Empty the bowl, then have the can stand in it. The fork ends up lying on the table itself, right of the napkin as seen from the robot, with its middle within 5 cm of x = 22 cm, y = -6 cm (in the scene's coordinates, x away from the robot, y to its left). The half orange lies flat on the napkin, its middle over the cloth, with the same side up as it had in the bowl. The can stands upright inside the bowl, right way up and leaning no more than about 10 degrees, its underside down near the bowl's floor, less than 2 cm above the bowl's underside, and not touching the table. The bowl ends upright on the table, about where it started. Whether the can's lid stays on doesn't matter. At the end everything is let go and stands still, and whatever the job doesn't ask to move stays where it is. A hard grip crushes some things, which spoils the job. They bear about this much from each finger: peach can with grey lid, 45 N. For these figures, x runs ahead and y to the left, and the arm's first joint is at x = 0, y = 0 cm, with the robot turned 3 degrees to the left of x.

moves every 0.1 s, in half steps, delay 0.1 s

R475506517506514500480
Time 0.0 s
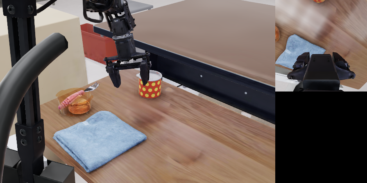C528 R500572394517598489404519520056

R446510537513528503480
R409516555522544505488
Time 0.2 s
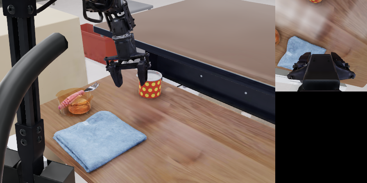C528 R497572395517598489408519534039

R382524569526556505500
R372524571528560505500
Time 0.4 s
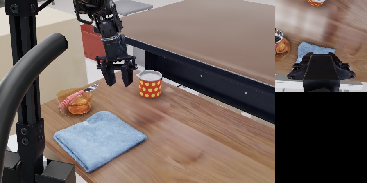C528 R487575400515599494418515556037

R370522574528560505500
R389520565524548504500
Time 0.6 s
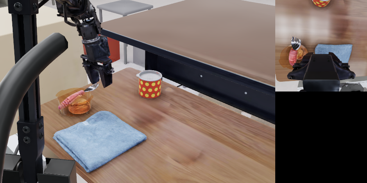C528 R476578406514599501435509576037

R407520554521538503500
R440526532513522501500
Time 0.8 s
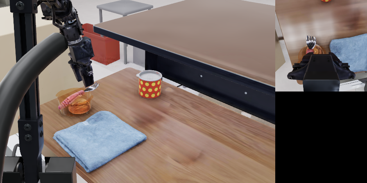C528 R467581411513599505450502586037

R464532514504504501500
R483520507
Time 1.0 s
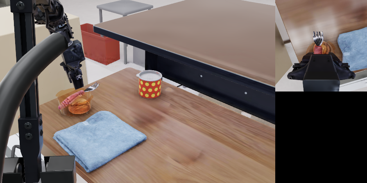C528 R464584412514599506452501588037

R487504506
R487498506
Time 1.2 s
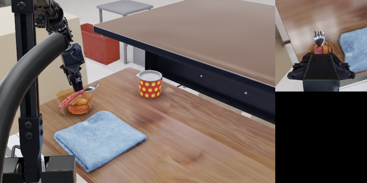C528 R464584412514599506452501588037

R488498503
R489498505
R489496507
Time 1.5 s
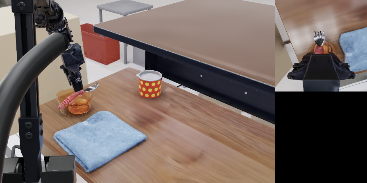C528 R464584412514599506452501588037

R490498503
R494500502
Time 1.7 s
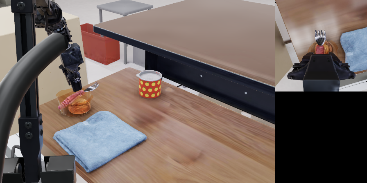C528 R463584412514599507451501587037

hold
hold
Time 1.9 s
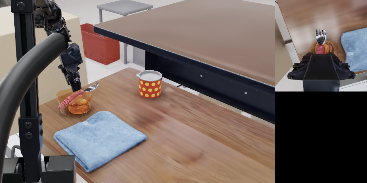C528 R463584413513599507451500587037

hold
R500514500
R502526499
R501528498498502501500
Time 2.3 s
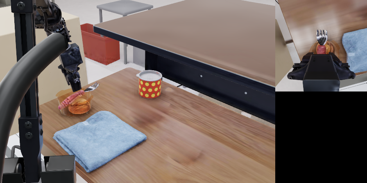C528 R463586414513599509451498587037

R504522499
R503522497
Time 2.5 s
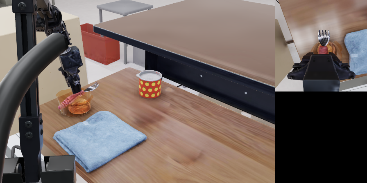C528 R462588414513599509451498587037

R505520495
R507518494
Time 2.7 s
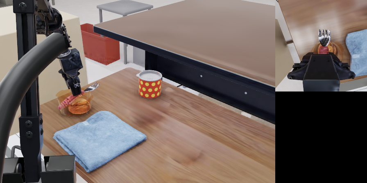C528 R462589414513599509451498587037

R505518497
R505518497
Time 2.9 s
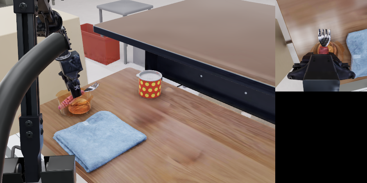C528 R462590414512599510451498587037

R505514497
R505510495
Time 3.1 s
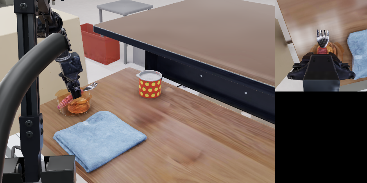C528 R462592414512599509451498587037

R505504497
R505502497
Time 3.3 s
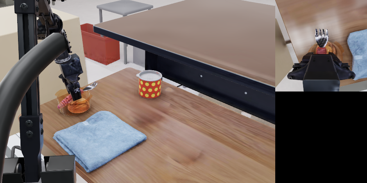C528 R462592414512599509451498587037

R505502497
R503502497
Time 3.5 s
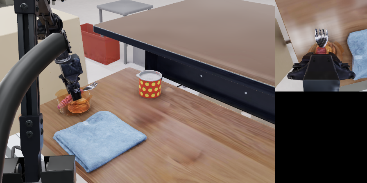C528 R462592414513599509451499587037

hold
hold
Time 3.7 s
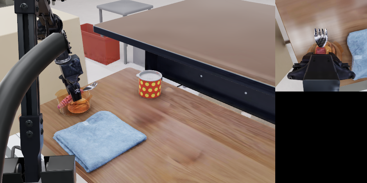C528 R462592414513599509451499587037

hold
R502500499500502500464
R502500499500502500464
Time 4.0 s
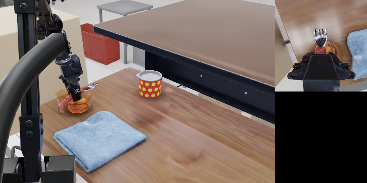C528 R462592414513599509451499587025

R502500499500500500476
R500500500500500500477
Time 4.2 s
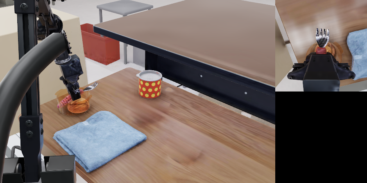C528 R462592414513599509451499587025

R500500500500500500477
R508476506501500502490
R516452514501500504490
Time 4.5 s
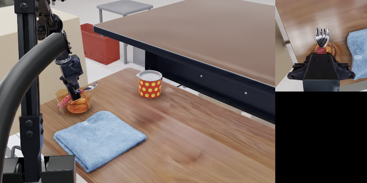C528 R462592414513599509451499587025

R513456511492500517490
R504462507485502529490
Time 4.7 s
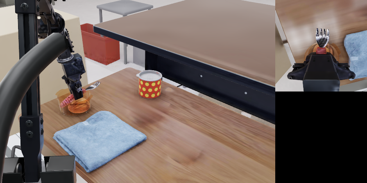C528 R465589414509599504450501586025

R499470504485502531490
R502472501488502526490
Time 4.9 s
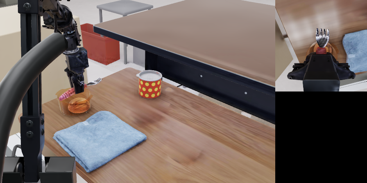C528 R464586414499600500450500587025

R524482473492502519490
R543494445499502511490
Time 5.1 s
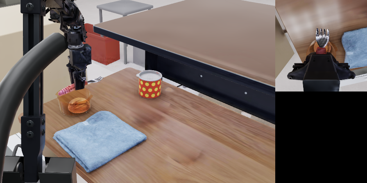C528 R466585413492600497450499587025

R567500416500502506490
R577504401500502506490
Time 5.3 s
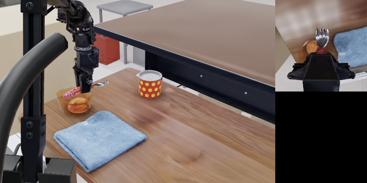C528 R472585404491599495449500586025

R582506394498504507490
R583506393498504507490
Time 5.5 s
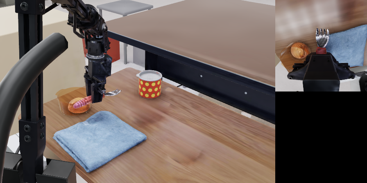C528 R481586393489599493449500586025

R582506396500506506490
R583506398502506506490
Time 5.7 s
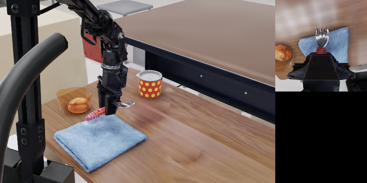C528 R489587382487599492449500586025

R583508393499504504490
R585508393497504503490
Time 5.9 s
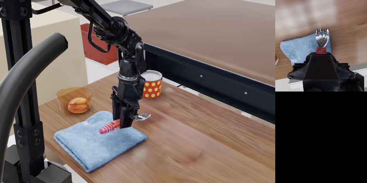C528 R498588372484598492449499586025

R579514399497504503490
R572520404497504505490
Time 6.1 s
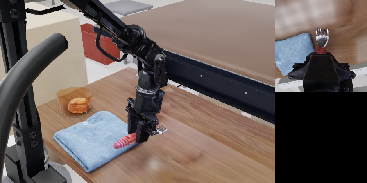C528 R506590361483598491450499586025

R557528425497504505490
R546536440499504502490
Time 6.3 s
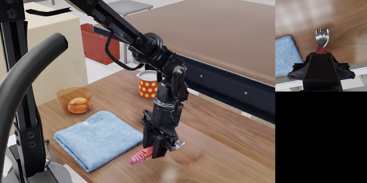C528 R512592353482598491451499587025

R525538469
R509536485499504502490
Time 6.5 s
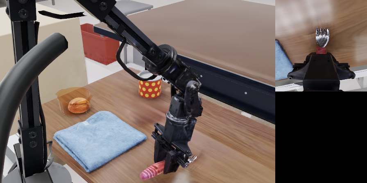C528 R515596349482598491452499588025

R499520498
R498508501
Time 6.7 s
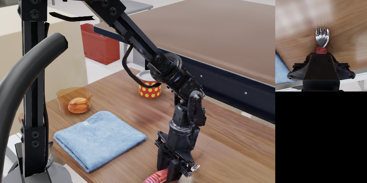C528 R515598349481598490452499588025

hold
hold
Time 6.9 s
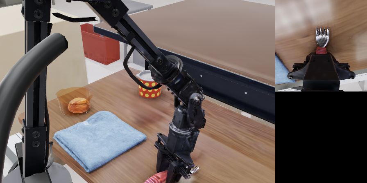C528 R515598349481598490452499588025

R500500500500498500514
R500500500500498500511
R501500502500500500509
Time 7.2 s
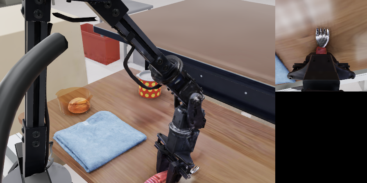C528 R515598349481598490452499588034

hold
hold
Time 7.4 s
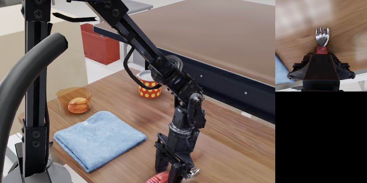C528 R515598349481598490452499588035

hold
R498472509
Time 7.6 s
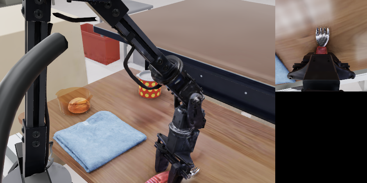C528 R515598349481598490452499588035

R497442513
R466444542499512511500
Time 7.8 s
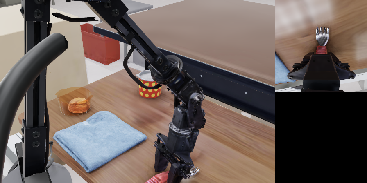C528 R513595348478597489453499588035

R435458573499520521500
R409474592498522532500
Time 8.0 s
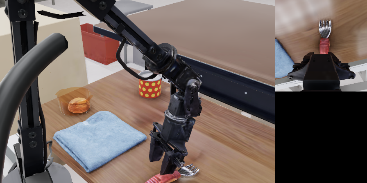C528 R508592354472595489460498592035

R399480597495522535500
R396480598493522535500
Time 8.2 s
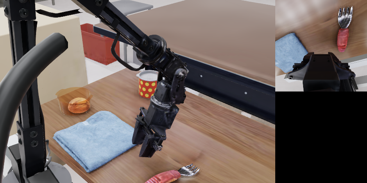C528 R498589364461592492470495595035

R394480598493524537500
R394478598493524537500
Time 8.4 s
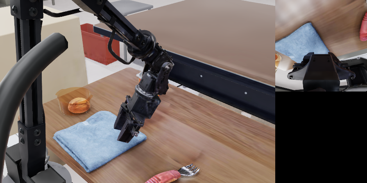C528 R488588373449586495481494598035

R393478597493522537500
R395478596495522535500
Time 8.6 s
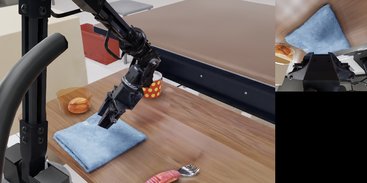C528 R477587383438579499492495600035

R397480595494524533500
R412484581495520528500
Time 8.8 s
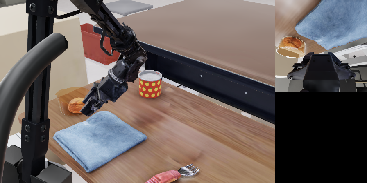C528 R467585392429571504503497600035

R425490567496514524500
R453506541498508515500
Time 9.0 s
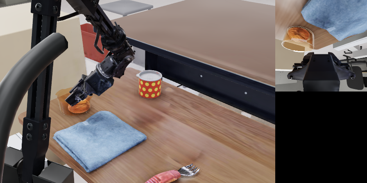C528 R460584398423564507509500600035

R475520523502502508500
R490514511
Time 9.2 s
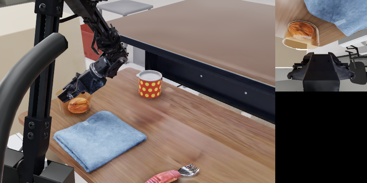C528 R457586400422562507510501600035

R496502507
R498496507
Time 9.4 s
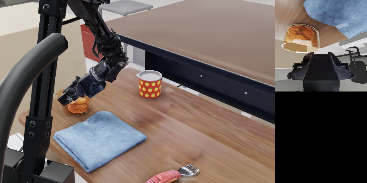C528 R457587400421561507510501600035

R498494507
R497496505
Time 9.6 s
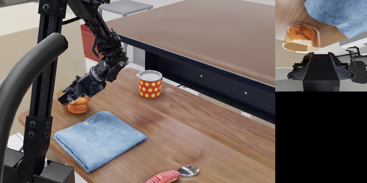C528 R457587401421561508510500599035

R497498503
R499498502
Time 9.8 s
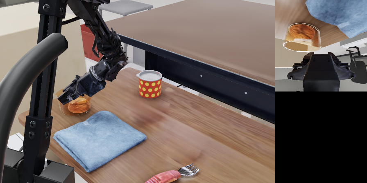C528 R457586401421561508510500599035

hold
hold
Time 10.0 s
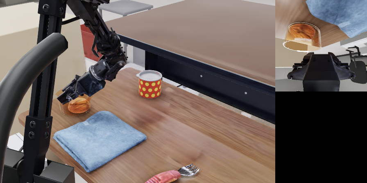C528 R457586401421561508510500600035

hold
hold
